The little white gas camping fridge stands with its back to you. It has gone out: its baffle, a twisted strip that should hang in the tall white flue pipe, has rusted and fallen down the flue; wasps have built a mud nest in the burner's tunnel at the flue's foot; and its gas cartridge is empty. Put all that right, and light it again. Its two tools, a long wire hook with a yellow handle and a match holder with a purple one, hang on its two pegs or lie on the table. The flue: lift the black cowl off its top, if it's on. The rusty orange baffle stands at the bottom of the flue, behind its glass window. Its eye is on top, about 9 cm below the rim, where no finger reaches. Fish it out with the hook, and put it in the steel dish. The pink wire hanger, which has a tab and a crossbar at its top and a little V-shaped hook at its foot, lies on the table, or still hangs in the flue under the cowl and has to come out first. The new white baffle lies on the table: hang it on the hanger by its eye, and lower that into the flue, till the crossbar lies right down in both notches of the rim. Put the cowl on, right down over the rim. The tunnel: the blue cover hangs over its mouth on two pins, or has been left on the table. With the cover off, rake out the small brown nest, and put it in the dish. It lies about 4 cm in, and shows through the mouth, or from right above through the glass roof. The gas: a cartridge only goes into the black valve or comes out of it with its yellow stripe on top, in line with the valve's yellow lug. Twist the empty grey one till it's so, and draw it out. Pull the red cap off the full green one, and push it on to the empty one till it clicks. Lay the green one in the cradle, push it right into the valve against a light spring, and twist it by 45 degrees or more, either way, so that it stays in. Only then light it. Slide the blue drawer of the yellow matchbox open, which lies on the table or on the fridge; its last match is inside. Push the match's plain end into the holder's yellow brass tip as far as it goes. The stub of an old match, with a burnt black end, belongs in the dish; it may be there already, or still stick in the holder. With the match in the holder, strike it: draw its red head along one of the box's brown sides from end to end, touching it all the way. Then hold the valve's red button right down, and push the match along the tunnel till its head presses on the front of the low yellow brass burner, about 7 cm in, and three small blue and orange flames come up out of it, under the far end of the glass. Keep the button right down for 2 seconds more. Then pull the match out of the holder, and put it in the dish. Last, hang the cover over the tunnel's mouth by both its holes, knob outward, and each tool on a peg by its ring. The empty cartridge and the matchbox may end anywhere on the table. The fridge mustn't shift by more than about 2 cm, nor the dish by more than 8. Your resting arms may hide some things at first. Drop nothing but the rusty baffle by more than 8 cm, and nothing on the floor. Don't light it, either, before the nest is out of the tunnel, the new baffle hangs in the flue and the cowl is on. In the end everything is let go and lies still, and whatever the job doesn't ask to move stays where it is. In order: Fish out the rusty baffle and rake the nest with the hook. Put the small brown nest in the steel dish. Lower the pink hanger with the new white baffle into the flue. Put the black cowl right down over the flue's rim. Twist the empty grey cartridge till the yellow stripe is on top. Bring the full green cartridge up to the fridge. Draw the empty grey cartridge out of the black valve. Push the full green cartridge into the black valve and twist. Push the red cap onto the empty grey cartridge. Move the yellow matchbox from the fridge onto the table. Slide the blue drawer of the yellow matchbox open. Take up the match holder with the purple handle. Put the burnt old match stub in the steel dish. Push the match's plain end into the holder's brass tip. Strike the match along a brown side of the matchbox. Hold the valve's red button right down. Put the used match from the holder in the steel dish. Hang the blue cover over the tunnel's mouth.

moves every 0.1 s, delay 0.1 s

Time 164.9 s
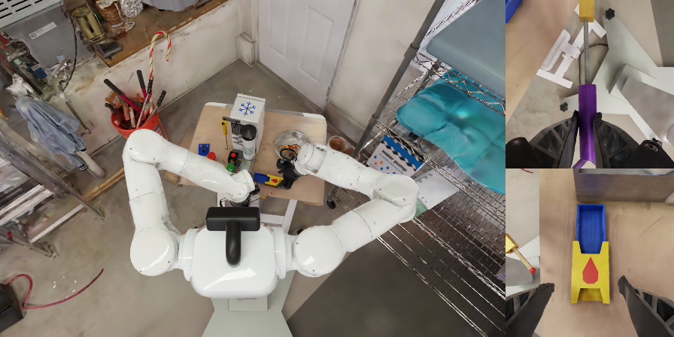C563 R526789385459591510524501597062e599693326 L486788354500600505543505410016e419683359

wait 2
R496510503
R491519505500501500500
R489522501
R490519499
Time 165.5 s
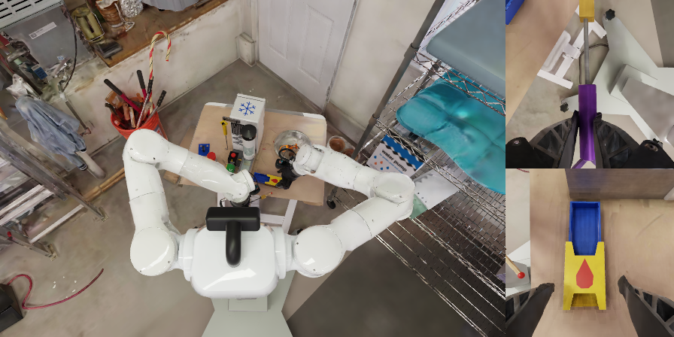C563 R525793387459591511526500597062e598694328 L486788354501600506543505410016e419683359

R494511499500500500463
R496504499500500500463
R498500499500500500476
R498500499500499500481
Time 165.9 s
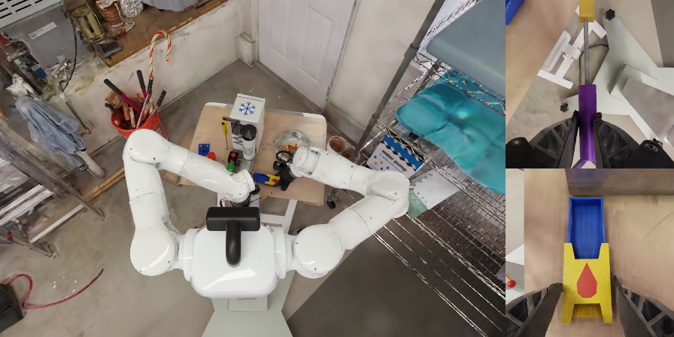C563 R523796387460591511526500597046e597696331 L486788354501600506543505410016e419683359

R498500499500499501481
R498500499500500501481
hold
hold
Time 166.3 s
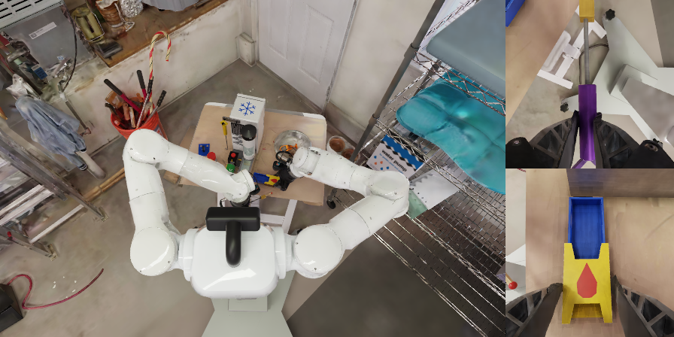C563 R523796387459591511525500597046e597696331 L486788354501600506543505410016e419683359

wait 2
R492500501
R484500503
R478501504
R478501505
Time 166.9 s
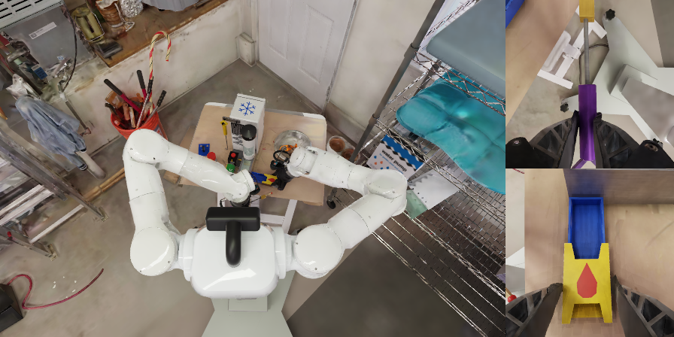C563 R519796388459591511526500596046e595696333 L486788354501600506543505410016e419683359

R477501505 Le503493499
R477501505 Le504491499
R478501504
R478501504
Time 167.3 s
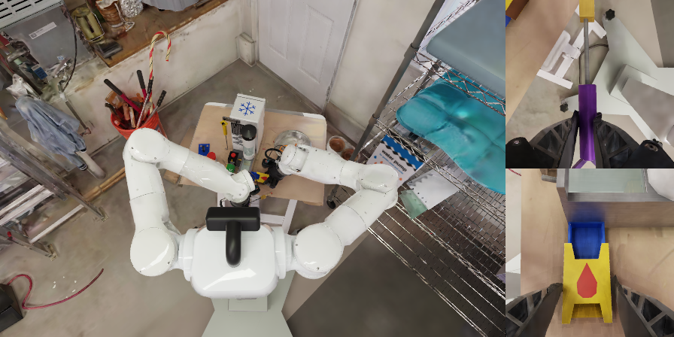C563 R511796390459591511526500596046e591698338 L486788354501600506543505410016e420681359

R482501503
R487501502
R493500501
R497500500 Le502495499
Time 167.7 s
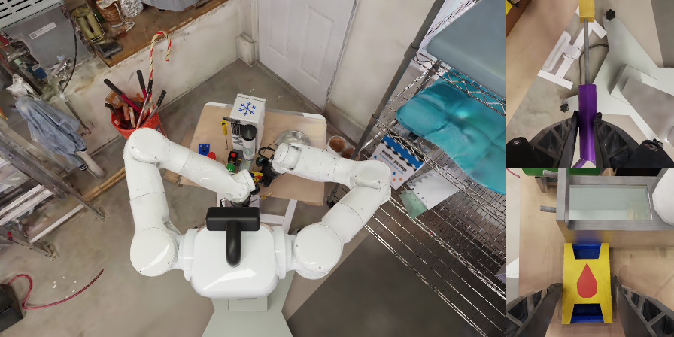C563 R506797391459591511526500597046e588699341 L486788354501600506543505410016e421681359

R504500499 Le503494499
R511500497
R520500495 L501500504
R525500495e515501484 L503502507
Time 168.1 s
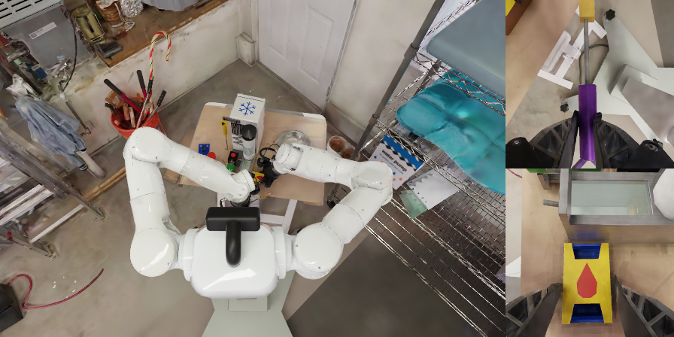C563 R508796390459590511525500597046e589699340 L486788354501600506543505410016e421679359

R521500497e512502486 L504504510
R515502496 L504505509499501500490
R508502497 L504505508
R503501498 L504504506e509496501
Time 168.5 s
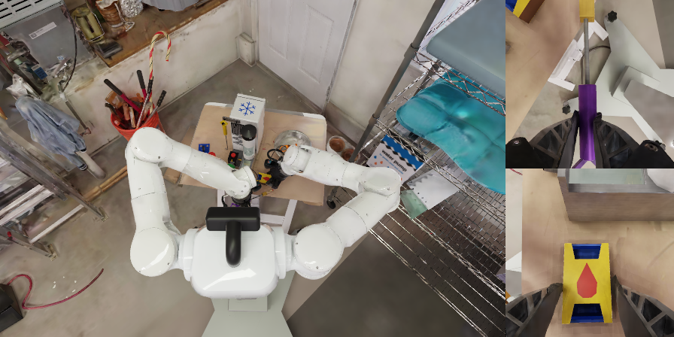C563 R515796389459591511526500597046e593699335 L487789358501600506543505410016e423680359

L502502502e509494500
L501499502
hold
hold
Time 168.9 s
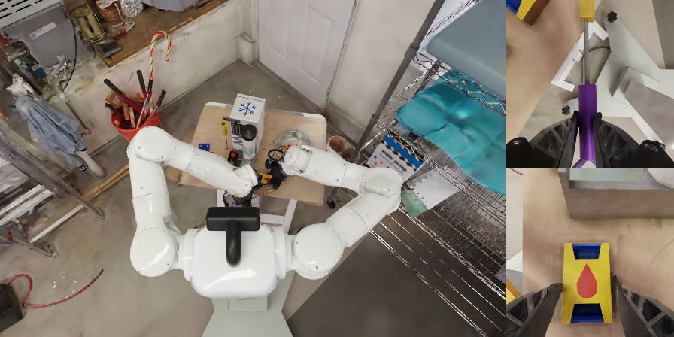C563 R515796389459590511526500597046e593699335 L488790359501600505543504410016e424679359

hold
L500504504
L500509508500500501490
L499510508
L500508506
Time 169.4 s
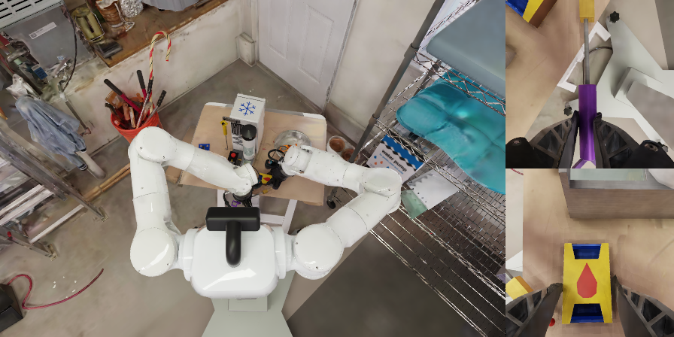C563 R515796389459590511526500597046e593699335 L488792362500600506543505410016e425680360

L501504505e508496501
L501502505e509493500
L495498507
L486499506
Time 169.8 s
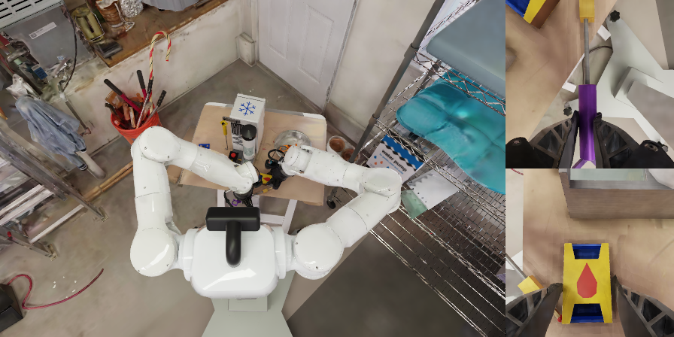C563 R515796389459590511526500597046e593699335 L488793364500600505542505410016e426680360

L478499506
L475499507
L474499507e482491493
L474499507e484490492
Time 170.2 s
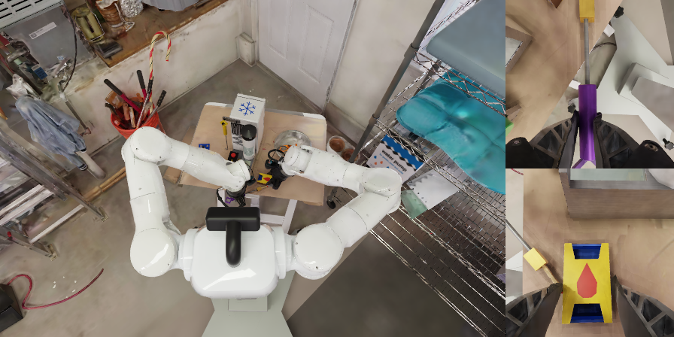C563 R515796389459590511526500597046e593699335 L480794366500600505542505409016e421678358

L476496509
L475497508
L478495502
L482493498
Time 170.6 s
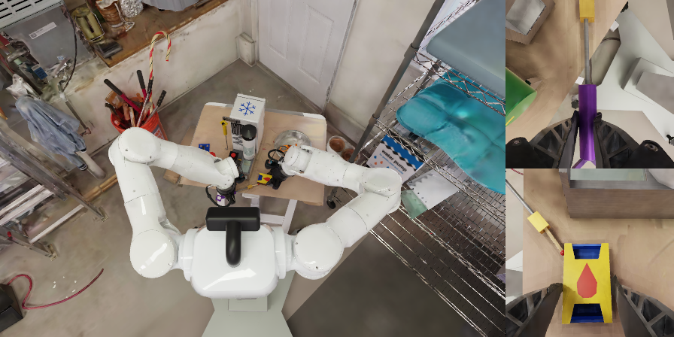C563 R515797389459590511526500597046e593699335 L470793369500600505542505409016e414675356

R500500500500500499518 L491495498e496490495
R500500500500500499518 L497498500e502493498
R500499501500500500514 L501498501
R499498503
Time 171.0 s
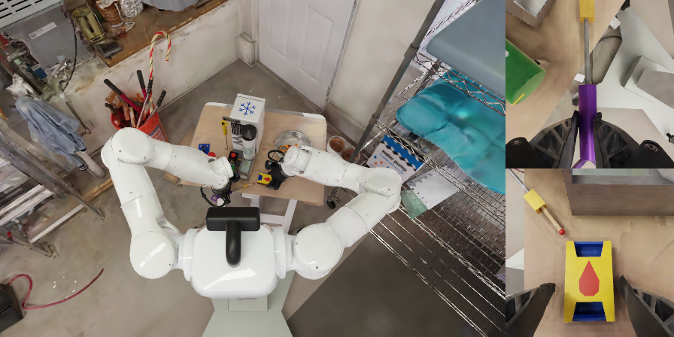C563 R515797388460591510526501597061e593699335 L467792368500600505542505410016e412673354

R499498503
R499498503
R499498503
R499498504
R499498504
R499498503
R500498503
R500498503
R500498503
R499498503
R499498503
R499498503
R499498503
R499498503
R499498503
R500499502
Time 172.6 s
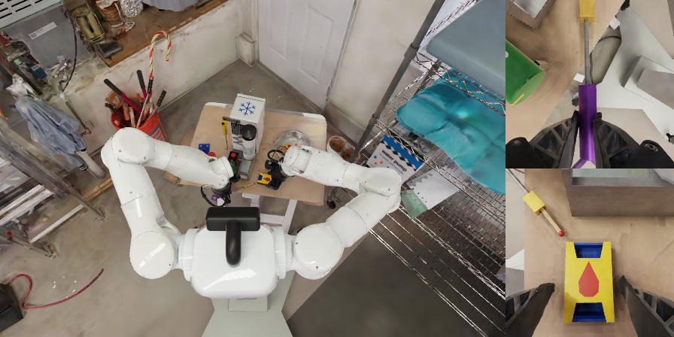C563 R515797388459591510526500597062e593698335 L467792368500600505542505410016e412673354

hold
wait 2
R503490499 L499498492497496495490
R507481498 L498495483494491491490
R502471499506496497492 L496498481491487486490
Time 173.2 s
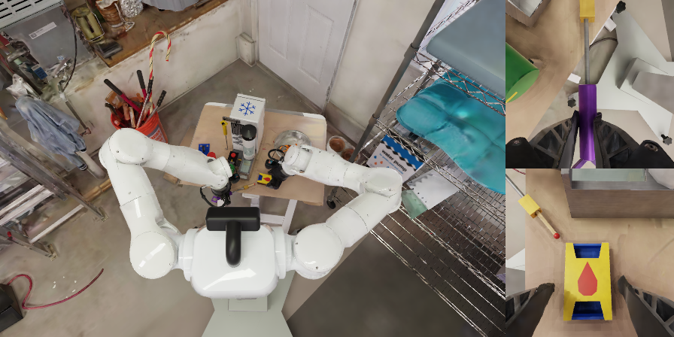C563 R516795388459591510526501597062e594697334 L467791366504600502545500411016e409673352

R495466500512492494492 L499501483490485484490
R475467500522484490476 L500504484489482482490
R461471501529478486480 L503505482487481480490
R449476498529475485470 L504505483486480479490
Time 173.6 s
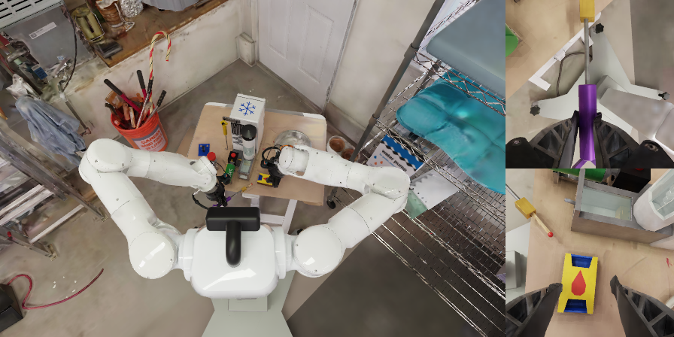C563 R512783390468591526510476597042e594692334 L468791358527596490560475424016e394678345

R448479501528475485480 L506505485486479479490
R447488511521478485482 L507504486486479479490
R446495520515482485491 L509503487486479479490
R450500530510486486487 L509502490486479480490
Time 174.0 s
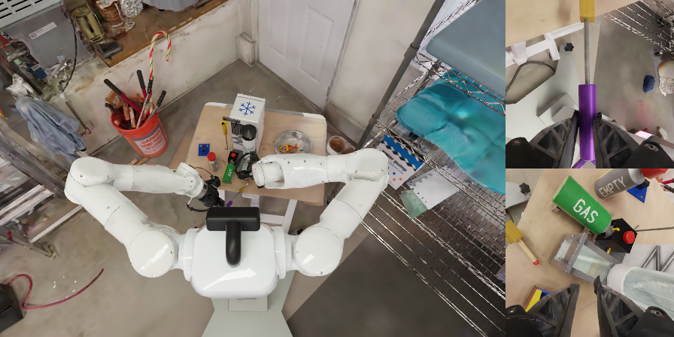C563 R493776394476584548474447581011e580688347 L472792352558580484565443449016e382688336

R453503533507488487492 L509502491486480480490
R465502535504493490500 L509501493487482482490
R475501533501496492500 L509501494487484484490
R486501525500498495500 L508501496489487486490
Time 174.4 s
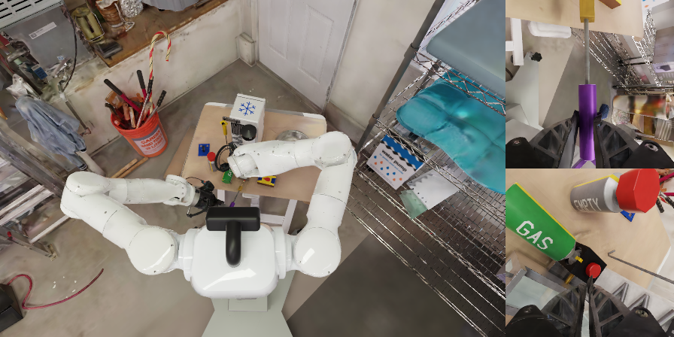C563 R479777408484584551456447573000e558684357 L477790350581558490555420478016e377696330

R492500518500499497500 L506502497491488488490e497519493
R497502507 L503503498495493493490e497513494
R500501503 L499505495497498498490
L499503497
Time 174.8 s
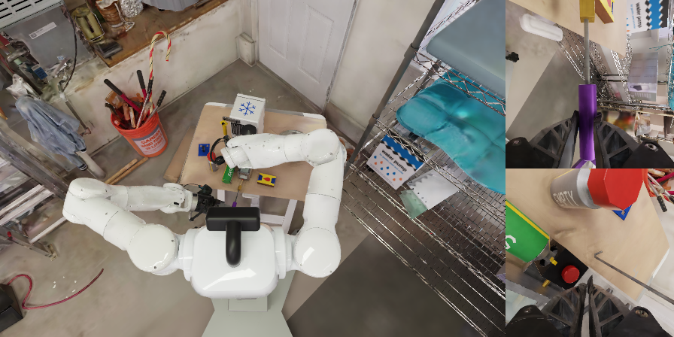C563 R476777414486585551454449573000e551682359 L479790350589546496545411492016e376702328

Re497496500
Re497496500
hold
hold
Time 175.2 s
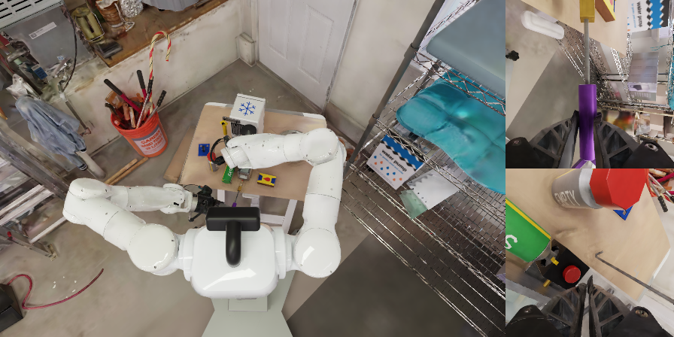C563 R476777414486585551454449573000e550681359 L479791349589546495545411492016e376702328

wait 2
R500505500497505499500
R501510500494510498500
R499514499493511498500
R498516497493511499500
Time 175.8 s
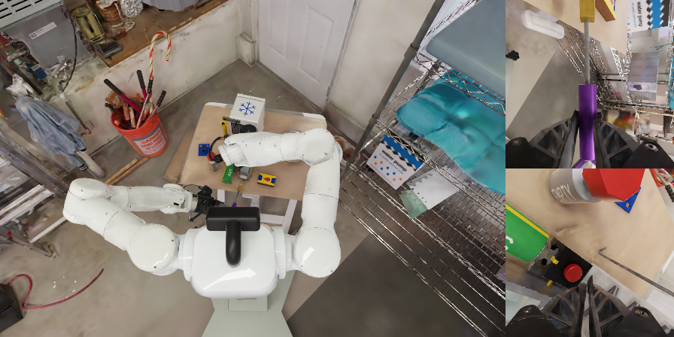C563 R477779415492588548460453579000e547683360 L479791349589546495545411492016e376702328

R498514497495507499500
R498512497e491501501
R499510497e494498500
R500506499
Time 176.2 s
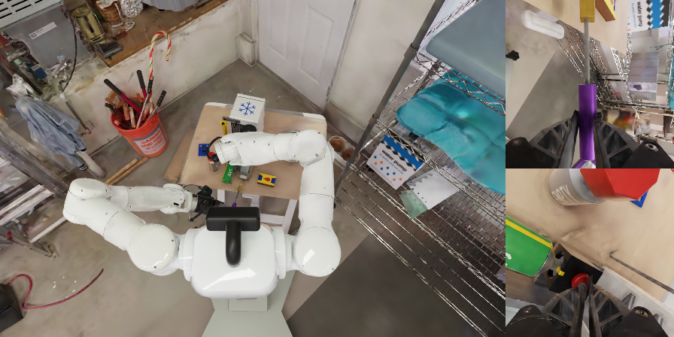C563 R477784414497590543466458584000e543685360 L479791349589546495545411492016e376702328

R500504499 L501501507
R500504498 L503501514500500501490
R500504498 L506502519
R501504498e496494499 L507503521500501502490
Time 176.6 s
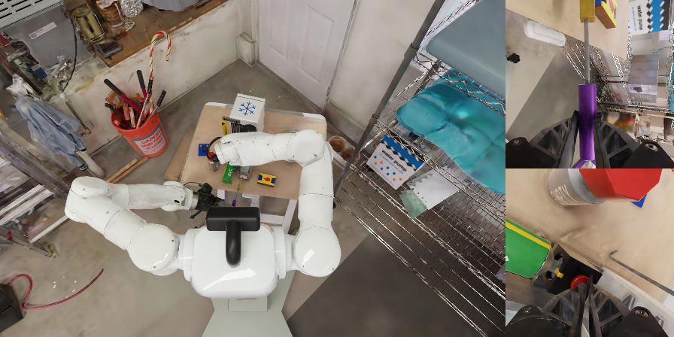C563 R476784415497590544466458584000e542685360 L479791353589546496546411493016e378702330

R501504498e495492499 L507503521
R501503497 L507503519
R501504497 L507503519
R501504497 L507503519
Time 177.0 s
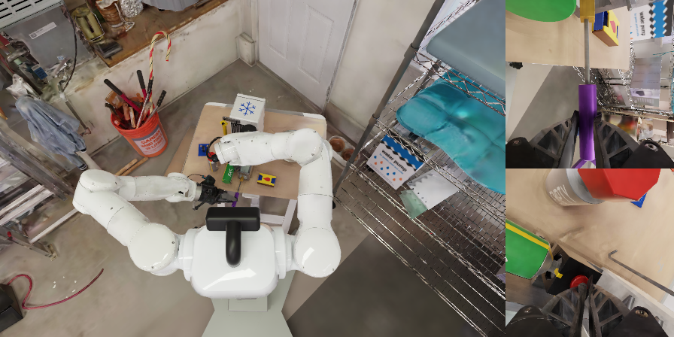C563 R476784415496590544466458584000e540683360 L482792362588547496547412492016e382702336

R501504497 L506503516
R501504497e495494499 L505502512e506506506
R501504497e494492499 L504501508e504505503
R501503497 L502503505
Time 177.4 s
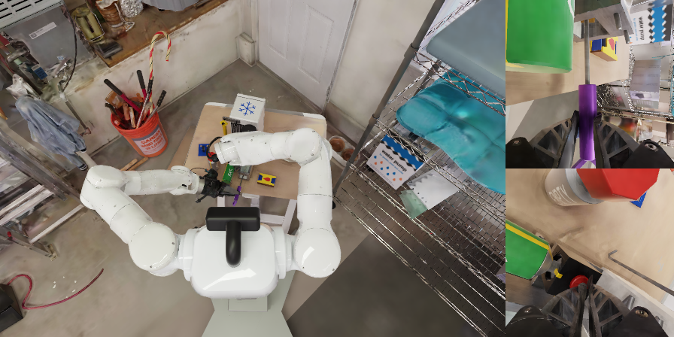C563 R476784415496590544467458584000e540682360 L484792369588547496546412492016e385704339

R501504497 L502502504
R501504497 L503500505
R501504497 L502500503
R501504497e498497499 L502499502
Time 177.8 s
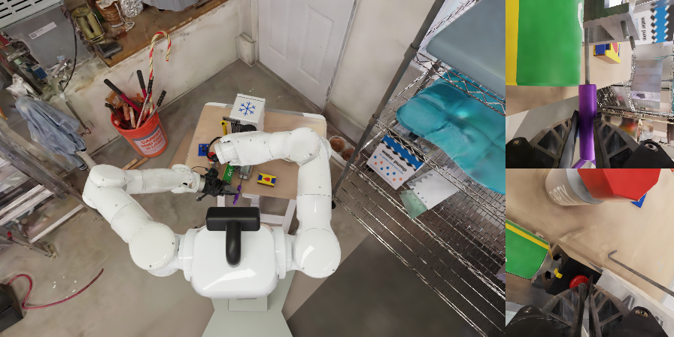C563 R476784415496590544466458584000e538681360 L484793370588548495547412492016e386704340

R501504497e498497499 L502498502
R501504497 L502498503
R501504497 L502498503
R501504497 L502499502
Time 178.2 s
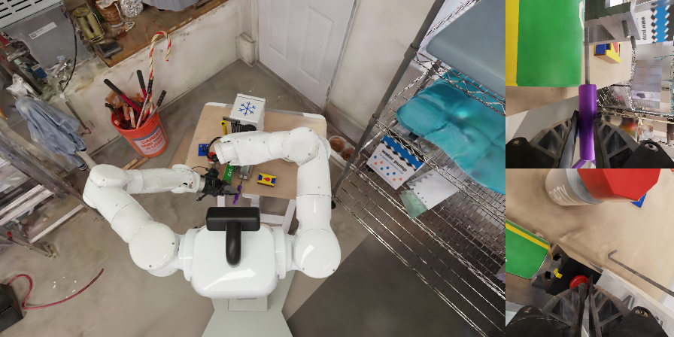C563 R476784415497590544466458584000e538680360 L484793370588547495547412493016e386704340

R501504497 L502499502
R501504497 L502498503
R501504497 L501498503
R501504497 L501498503
R501504497 L501498503
R501504497 L501498503
R501504497 L501498503
R501504497 L501499502
R501504497 L501499502
R501504497 L501499502
R501504497 L501499502
R501504497 L501499502
R501504497 L501499502
R501504497 L500499502
R501504497 L500499502
R501504497 L500499502
R501504497 L500499502
R501504497 L500499502
R501504497 L500499502
R501504497 L500499502
R501504497 L500499502
R501504497 L500499502
R501504497 L499499496
R501504497 L497499489
R501504497 L494499481
R501504497 L493500477
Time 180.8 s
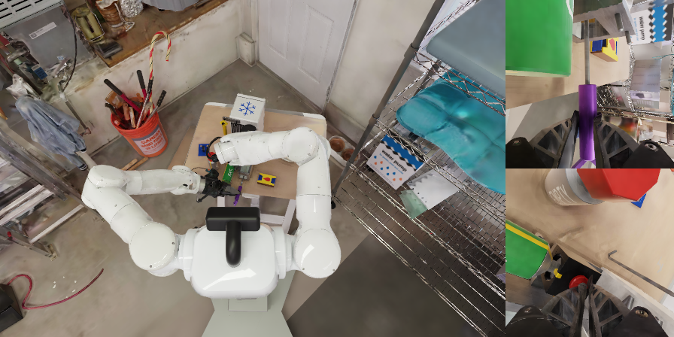C563 R476784415497590544466458584000e538680360 L484792368588547496547412492016e385704339

R501504497 L493499477
R501504497e495494499 L493499477
R501504497e494493498 L493499477
R501503497 L493499477
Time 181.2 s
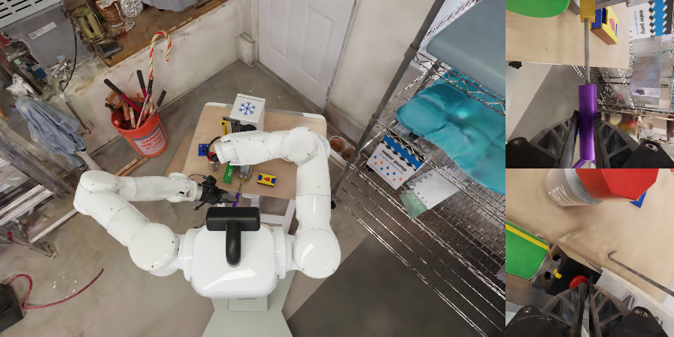C563 R476784415496590544466458584000e537679359 L482792360588547496547412492016e381703334

R501494496 L493499477
R501485497 L493499477e487503478
R503480484 L494499480e488503480
R505477475 L493501480
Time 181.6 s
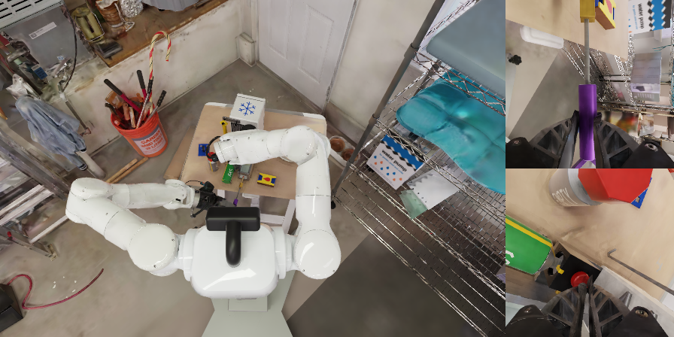C563 R476781413497590543466459584000e538675358 L480790352588547496547412491016e377703329

R515482460502495506514 L499497491501506502490
R524486454504491512508e560481487 L505493503504513504490
R539488454503488518516e582484475 L510488513507519506490
R545483462504485522510 L512487514507523507490
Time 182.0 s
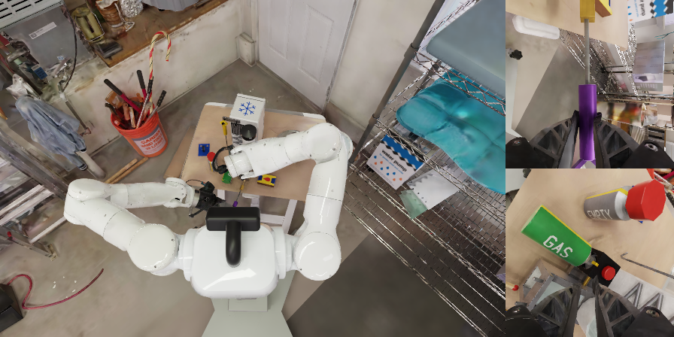C563 R481776397481587545462451578011e554669354 L480788351586550488548414484016e377702329

R553484477504489520508 L513485517508524507490
R555485488504493516500 L513484518508524507490
R554486498504494513500 L513483521508523507490
R553488503504495512500e557513441 L513483523508523508490e537484532
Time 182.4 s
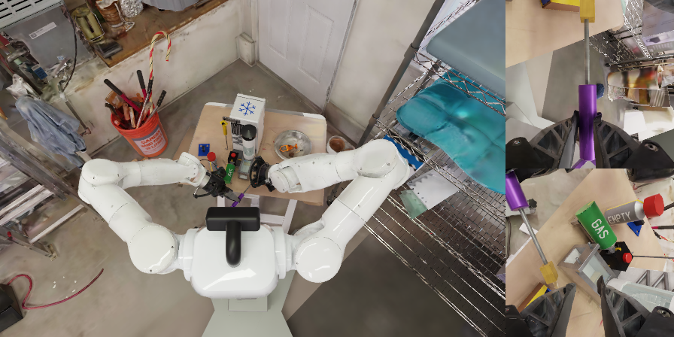C563 R500772386453577542461439569020e584667336 L484782359573560468547421460016e388696342

R550489506504497510500e548519444 L512483525508523508490
R548491507503498509500 L512483525508523507490
R533492507503499507500 L510488519506518506490
R522493508503501504500 L508491513504513505490e538479517
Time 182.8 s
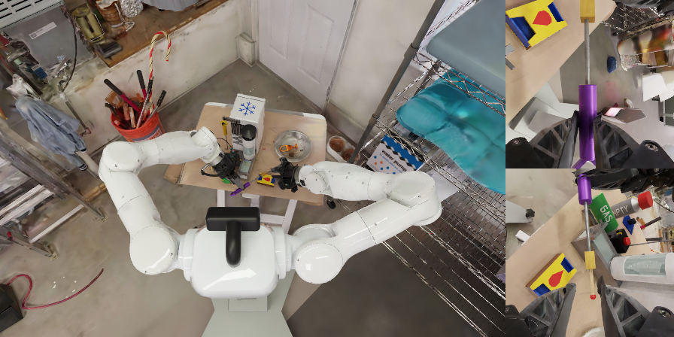C563 R519770385440569540464432564020e600671317 L489774369556570455538430439016e402689353

R509496503 L503498505502507504490e524484509
R504498502 L503498503502504502490
hold
L497503498
